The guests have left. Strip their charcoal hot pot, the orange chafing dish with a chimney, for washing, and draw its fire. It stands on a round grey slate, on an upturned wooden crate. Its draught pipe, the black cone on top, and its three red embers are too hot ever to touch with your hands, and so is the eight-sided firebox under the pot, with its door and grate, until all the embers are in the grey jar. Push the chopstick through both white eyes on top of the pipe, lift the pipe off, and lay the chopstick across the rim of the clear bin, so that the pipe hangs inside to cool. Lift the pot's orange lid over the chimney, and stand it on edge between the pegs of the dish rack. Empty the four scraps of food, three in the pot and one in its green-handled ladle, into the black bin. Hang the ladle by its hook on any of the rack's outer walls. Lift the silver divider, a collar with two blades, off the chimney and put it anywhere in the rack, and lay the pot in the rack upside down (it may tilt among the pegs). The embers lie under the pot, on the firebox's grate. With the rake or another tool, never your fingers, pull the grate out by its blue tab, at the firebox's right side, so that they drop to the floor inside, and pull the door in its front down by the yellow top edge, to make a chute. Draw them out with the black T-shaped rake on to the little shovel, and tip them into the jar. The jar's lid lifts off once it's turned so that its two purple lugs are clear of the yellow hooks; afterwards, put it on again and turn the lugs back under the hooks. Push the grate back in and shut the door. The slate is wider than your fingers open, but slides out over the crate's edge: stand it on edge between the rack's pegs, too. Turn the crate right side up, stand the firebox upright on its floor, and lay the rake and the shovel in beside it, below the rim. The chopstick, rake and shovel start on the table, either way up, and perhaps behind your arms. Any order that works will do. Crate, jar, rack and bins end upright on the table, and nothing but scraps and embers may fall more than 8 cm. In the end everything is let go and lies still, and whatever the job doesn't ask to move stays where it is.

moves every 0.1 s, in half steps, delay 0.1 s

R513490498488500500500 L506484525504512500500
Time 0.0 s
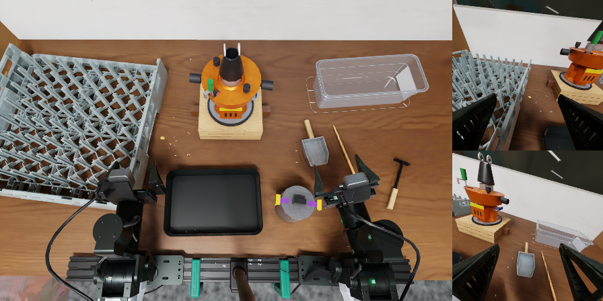C570 R561651294481506598595475520090 L442657295498514599600492503090

R524482496475502499500 L512468549509524501500
R523458493476500497500 L520478556502532501500
R517428491485494498500 L534480560499542502500
R519430492480492498500 L540454566510546503500
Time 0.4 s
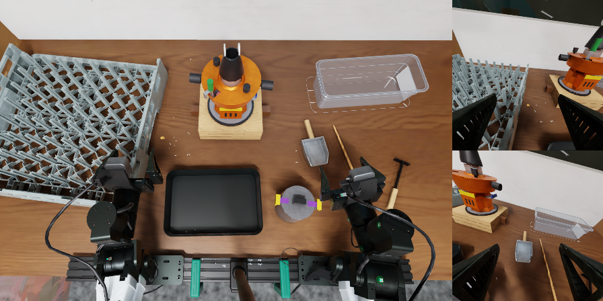C570 R567654293486525596596479519090 L442654303505510599600492496090

R513438494485490498500 L537446559512542503500
R512438496486488496500 L537454559511542502500
R515442495481490496500 L535448563513544501500
R514444499485490493500 L529444557513538501500
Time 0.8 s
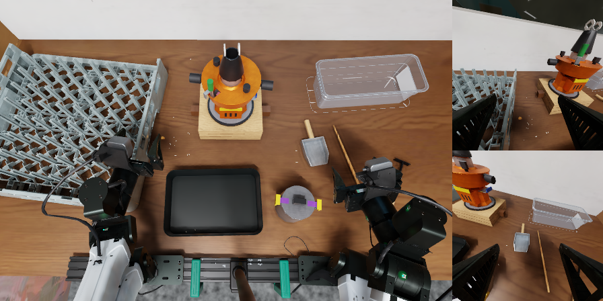C570 R572651292487542590597485521090 L446650314524507597597491476090

R516446500486490492500 L529448557512540500500
R523452497481492493500 L528444561514542499500
R522454502486494492500 L523448556514536499500
R528456503486496489500 L526450553513538498500
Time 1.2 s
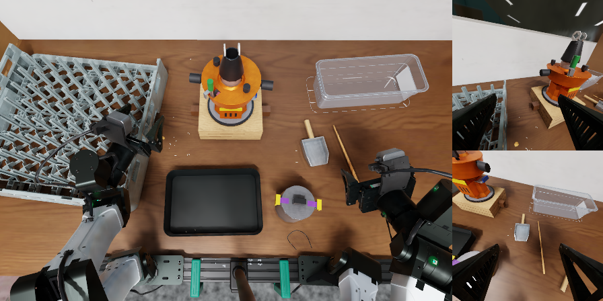C570 R576648290486558580597491524090 L449644325542502591591493458090

R534462497479498488500 L528446559513540498500
R537464501484500488500 L522450553512536500500
R541470501482500487500 L527452551512538500500
R543476498477500488500 L534450553512542500500
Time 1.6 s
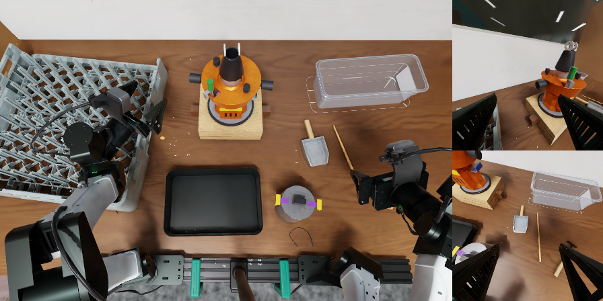C570 R580647289485571569597495526090 L453638335557498582582494442090

R541474501480500486500 L531456549512538500500
R540478503483500485500 L531460542510536499500
R536480498484500488500 L531462537509534501500
R535478500486500489500 L530464536507532500500
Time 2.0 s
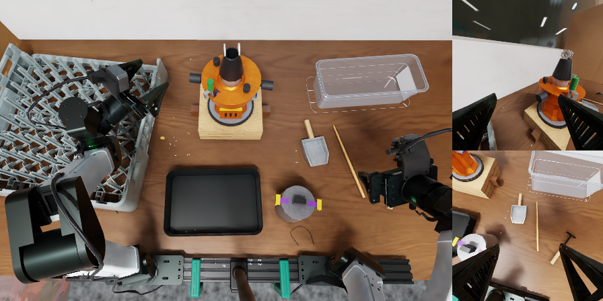C570 R584648288486582556597499526090 L455633344570493571571498430090

R531480502488500488500 L529468529507528500500
R526480504495500490500 L524476522505524499500
R528480500492500490500 L519484511503516499500
R528482500489500491500 L513490505500510500500
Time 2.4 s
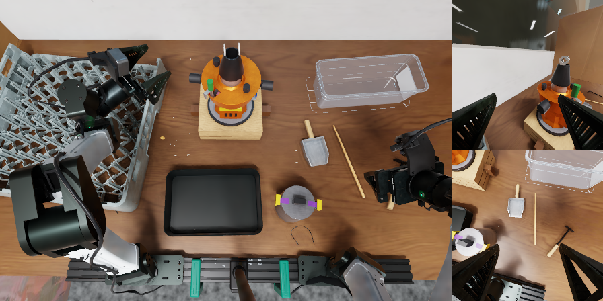C570 R588649287487587547596500526090 L458629349578491562562500422090

R531482502489502491500 L511490502502506501500
R529484501489502491500 L510488503
R529482501489502491500 L510488503
R524482503493500491500 L509488505
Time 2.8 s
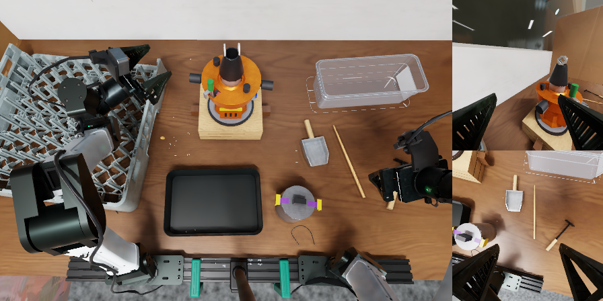C570 R590649286487591538597503526090 L459629349579491560560499420090

R516480505500500493500 L503492502
R506480506506500494500 L495498501500498500500
R505480508508500495500 L495502501
R504480505507500497500 L495502501
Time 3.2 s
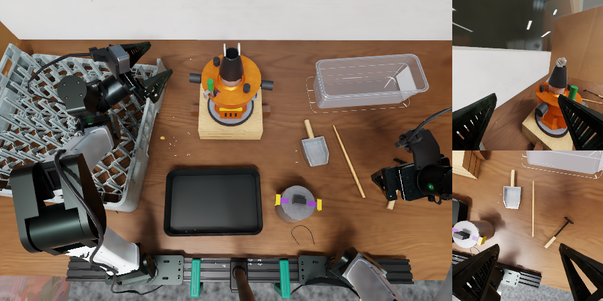C570 R592650286488593535597503526090 L459628349580491559559501420090

R504480505507500497500 L495500501
R504480505507500497500 L495500501
R504480505507500497500 L495500501
R504480505507500497500 L496500500
R504480505507500497500 L495500501
R502484504505500496500 L496500500
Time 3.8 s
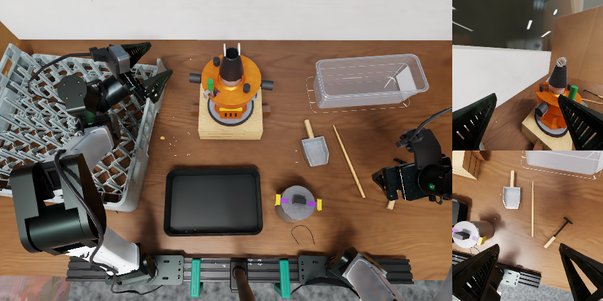C570 R592649287489593536597502525090 L459628349580491559559500420090

R499490502
R499494502
R499496502
hold
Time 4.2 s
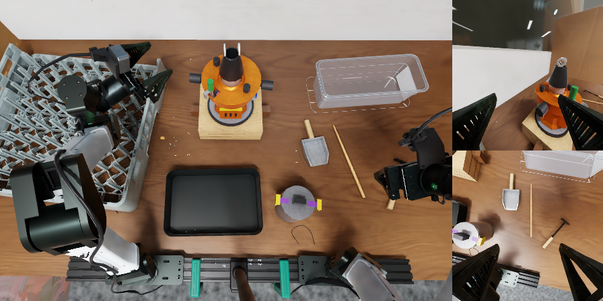C570 R592647287490592538597500525090 L459628349580491559560500420090

hold
hold
hold
R500500500500500500460 L501500498500500500470
R500500500500500500460 L501500498500500500470
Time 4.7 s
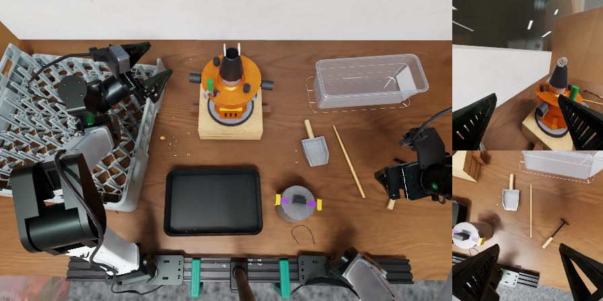C570 R593647287490592538597500525080 L459628349580491560560500420082

R500500500500500500466 L501498498502500501486
R500502500500500500484
R500500500500500500492
hold
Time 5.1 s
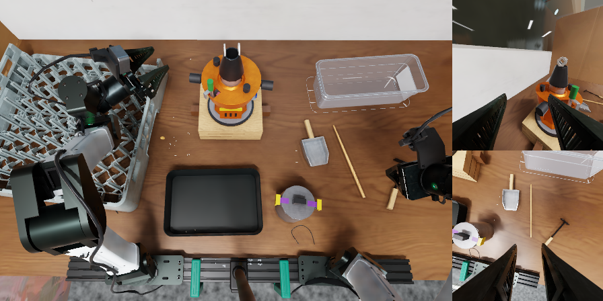C570 R593647287490592538597500525036 L459629349580491560560500420060

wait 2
R502530501 L499498486500490500500
R503560502 L498500473500480500500
R503590499497500505500 L497498466502472501500
R497584493493500508500 L496492476506476501500
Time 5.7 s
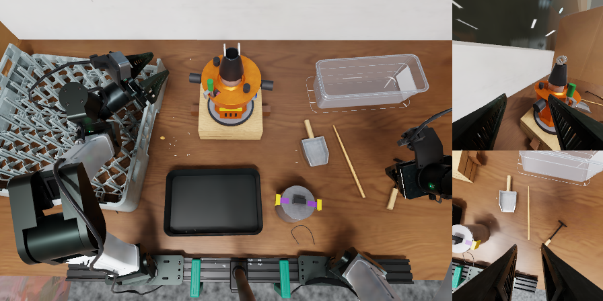C570 R594651288492591540597497525035 L459630346576492565565498424060

R496586495493498508500 L500496481504476500500
R499592497496498507500 L501502479502474501500
R499606495493498508500 L502502473502472501500
R495590492492500509500 L501496479503478502500
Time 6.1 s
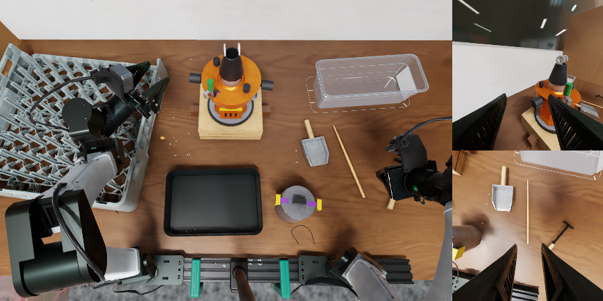C570 R595662290492591541597497525035 L459630340567492574574499433060

R491584492492500509500 L499496495503486502500
R489576496493500508500 L498502503500492500500
R485576493492500509500 L501506505
R484570492490500508500 L505506503
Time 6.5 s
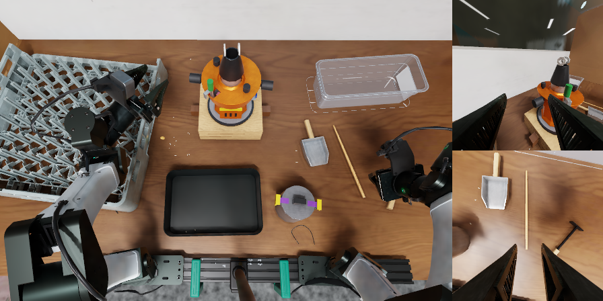C570 R596673291492591540597497525035 L458629338561491579579501439060

R482562491490500508500 L506504501
R480556490491500507500 L506504501
R483550490491500507500 L504504500
R484546488491500507500 L503504499
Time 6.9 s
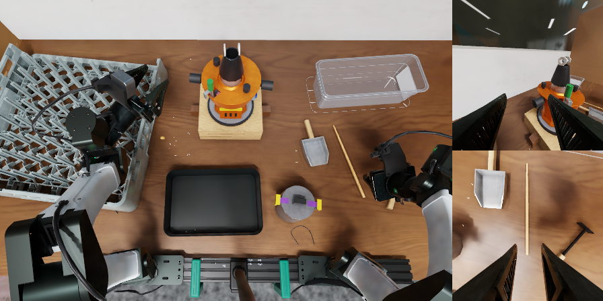C570 R595679292491591540597498525035 L458629339560491579580500439060

R487540487491500507500 L502502501
R489528487492500505500 L502500504500502500500
R495520490493498503500 L504498505501504498500
R498516492496498502500 L505494508
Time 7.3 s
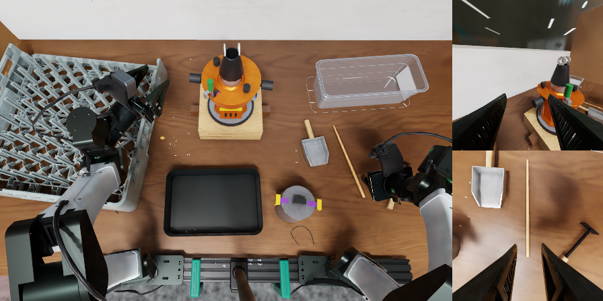C570 R595681292491591540597499525035 L459629339561491579579500439060

R498514492 L505496508
R497514493 L502496508
R495514492 L500496507
R495514492 L500496507
R495514492 L500496507
R495514492 L500496507
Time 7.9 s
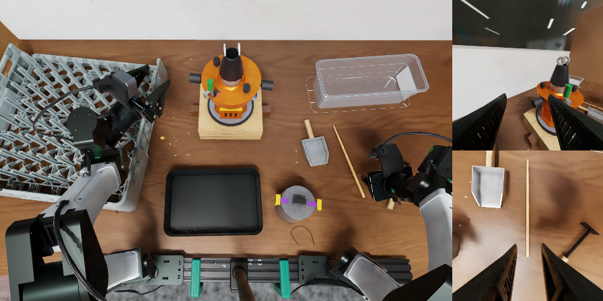C570 R595681292491591540597499526035 L459629339561491579579500439060

R495514492 L500494507
R497512493 L501490505
R497510493 L501490503
R497508493 L500496500
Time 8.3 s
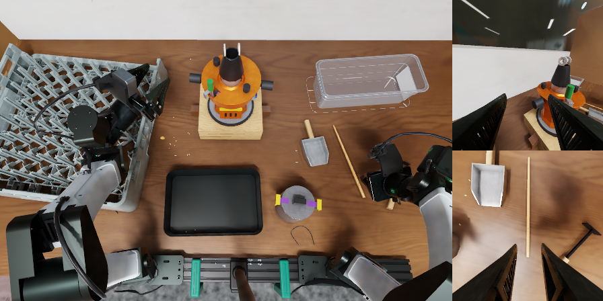C570 R595681292490592539596499527035 L459629340561491579579500439060

R498506496
R498504499
hold
hold
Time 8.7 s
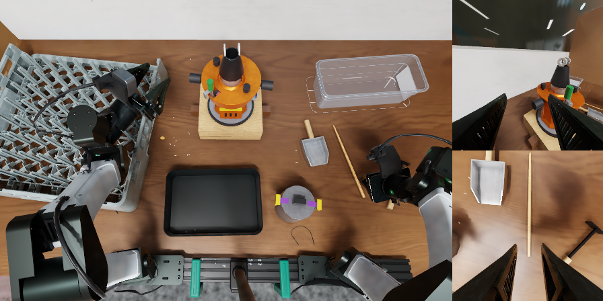C570 R595682291489592538596500527035 L459628340562491578579500438060

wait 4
R500524504
R499542509
R497552505
R495534501496502502500
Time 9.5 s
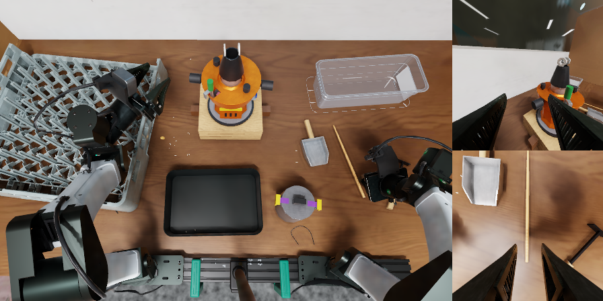C570 R595687292490591539596499527035 L459629339562491578578500438060

R495526501
R497522505
R495526504
R493522503
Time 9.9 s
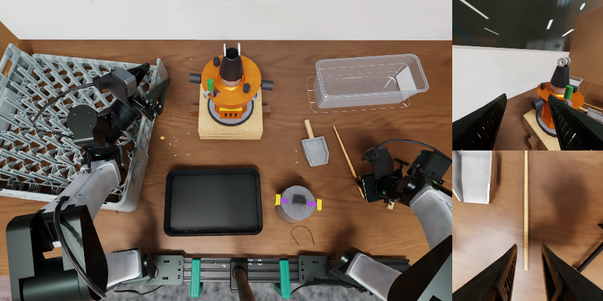C570 R596692293490592539597500526035 L459628339562491578578500438060

R492514502
R491512504
R492514505
R492518505
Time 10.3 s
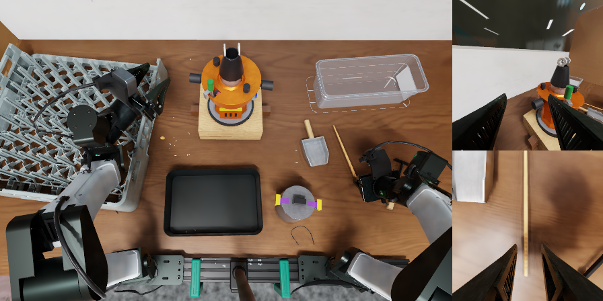C570 R596694293490592539597500525035 L459628339562491578578500438060

R492518505
R492512502
R493506500
R493504500
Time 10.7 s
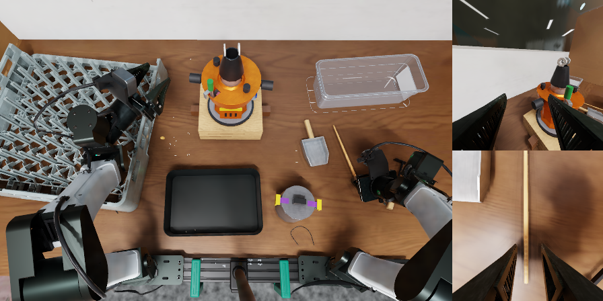C570 R595697294489592539597500525035 L459628339562491578578500438060

R495504501
R493504500
R496504500
R499504497
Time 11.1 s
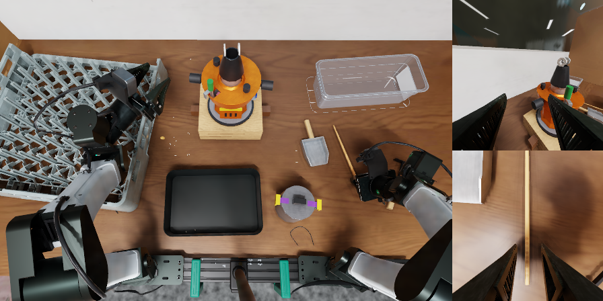C570 R595697294489591539597501526035 L459628339562491578578500438060

R499504497
R499504497
R499504497497500498465
R499504497497500498465
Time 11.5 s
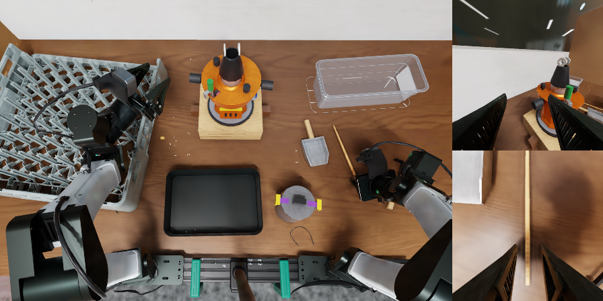C570 R594697294489591539597501526024 L459628339562491578578500438060

R503502495498502496489
R505502496498502496495
R505502496498502496495
R505502496498502496495
R508454502500502496495
R509404508504502493495
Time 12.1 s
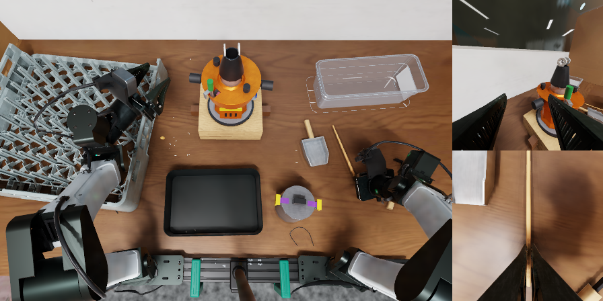C570 R594697294488592538597502526006 L459628339562491578578500438060

R506372536518488485495
R507358574538474479495
R497376580541464478495
R489392577539460477495
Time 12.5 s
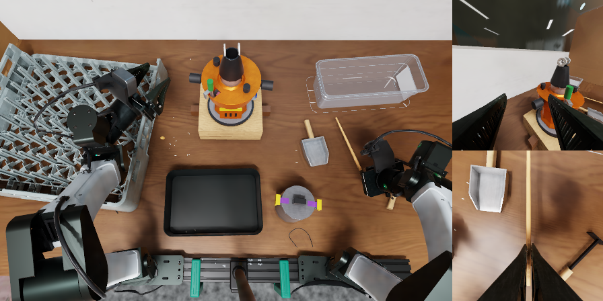C570 R593683297490591541595496531006 L459628339562491578578500438060

R483396576538458479495
R480394576539456477495
R480394579541456478495
R480398576539456477495
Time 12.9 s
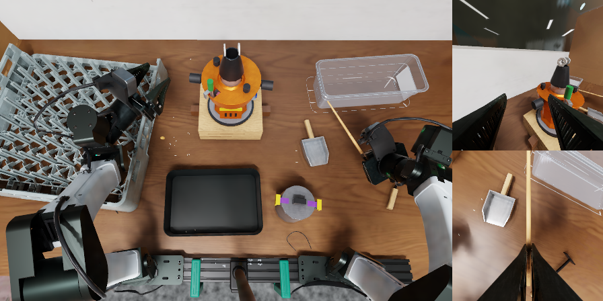C570 R590672306489585551586482548006 L459628339562491578578500438060

R479400574538456479495
R477404573537456480495
R477406573537456480495
R476404572536454479495
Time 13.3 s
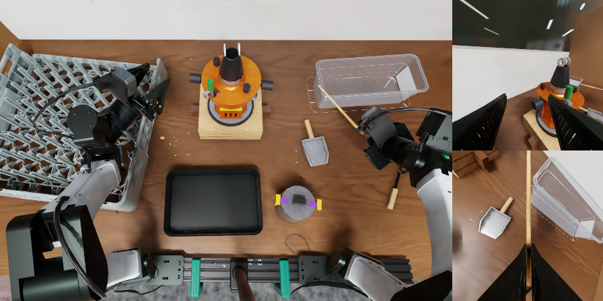C570 R587662316486578561573466560006 L459628339562491578578500438060

R474402571537454478495
R472398570538454479495
R472400567538454479495
R472400567538454479495
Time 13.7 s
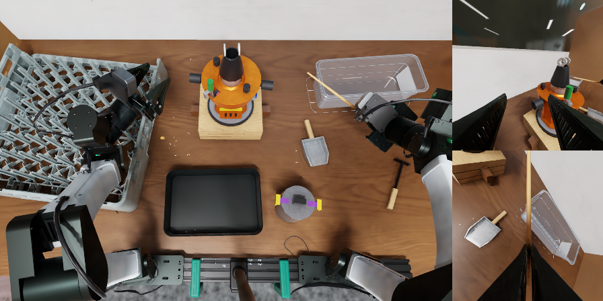C570 R584651326480570568556451567006 L459628339562491578578500438060

R472398567539454477495
R471398564539454477495
R470400561538454479495
R469400559538454479495
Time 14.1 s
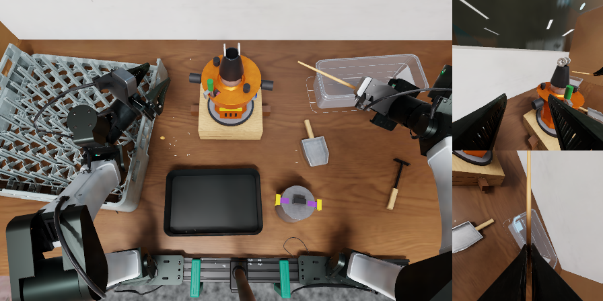C570 R581641336473562573536436568006 L459628339562491578578500438060

R468402558538454479495
R465402554537452478495
R466402552537452478495
R466402552538454479495
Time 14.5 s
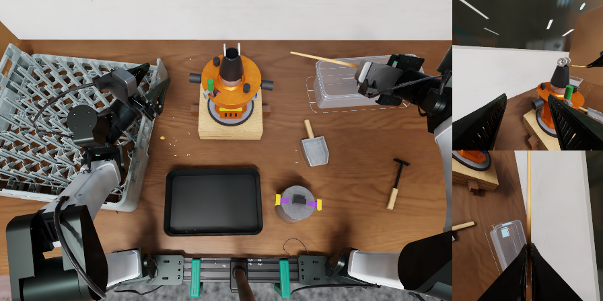C570 R577630346463555575515424563006 L459628339562491578578500438060

R457410544535456481495
R445418533532460482495
R442436514525472489495
R448452501517484494495
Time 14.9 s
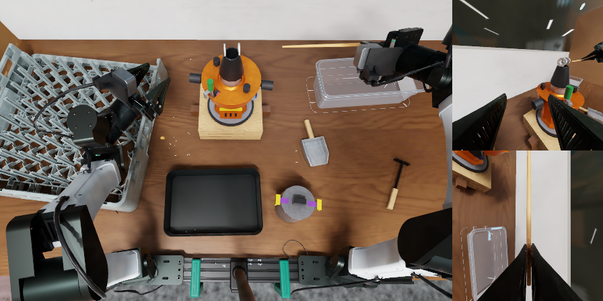C570 R571622354454549574497416554006 L459628339562491578578500438060

R459460494514494497495
R468462490511498497495
R478468487507502500495
R486464485507504500495
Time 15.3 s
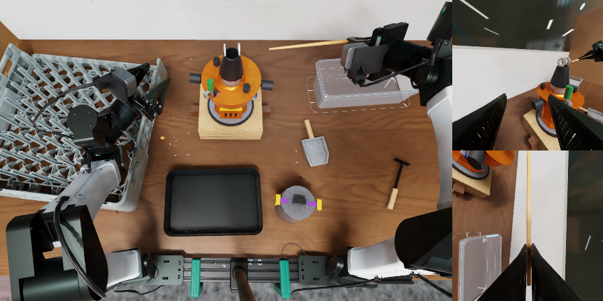C570 R564621355450547573493414551006 L459628339562491578578500438060

R493468489507504500495
R498474492505502499495
R501480494
R500482496504502500495
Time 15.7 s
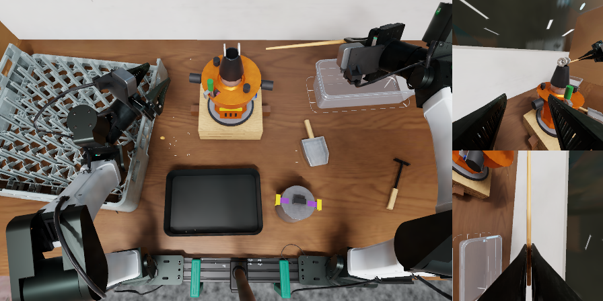C570 R563621355451547573493414551006 L459628339562490578578500438060

R499482495
R499480495
R500478493
R500478493
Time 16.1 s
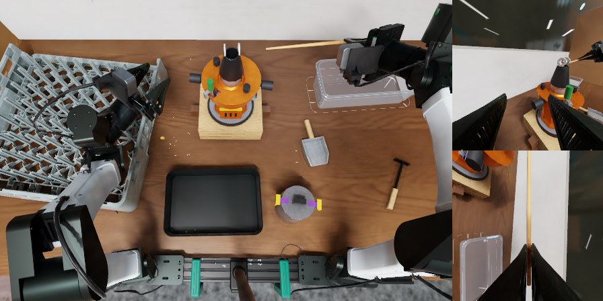C570 R563621355452548574494414551006 L459628339562490578578500438060

R500478493
R500478493
R500478493
R500478493
R499482495
R499488497
hold
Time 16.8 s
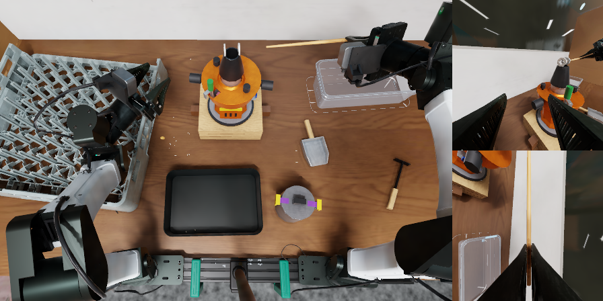C570 R563619354452546575494413549006 L459628339562490578578500438060

hold
hold
R480500498
R463498496
R465500496
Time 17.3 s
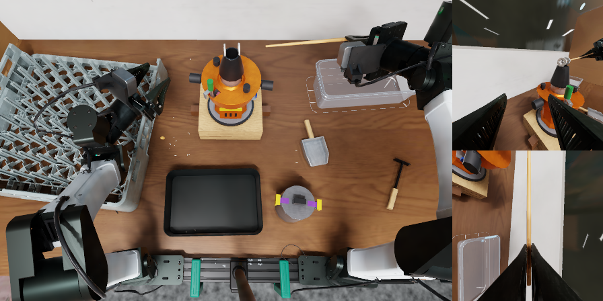C570 R562618354452546575494413549006 L459628339562490578578500438060

R470502496
R476504497
R472506497
R480506498
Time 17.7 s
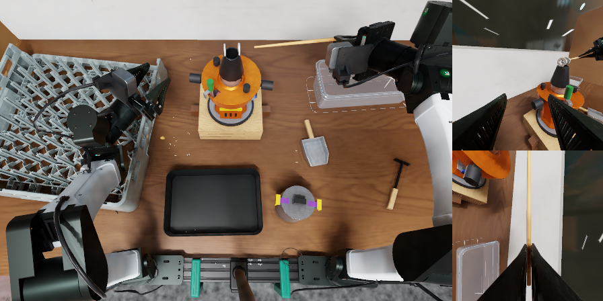C570 R556618353451545574493413549006 L459628339562490578578500438060

R487506499
R489506498
R485506498
R483504497
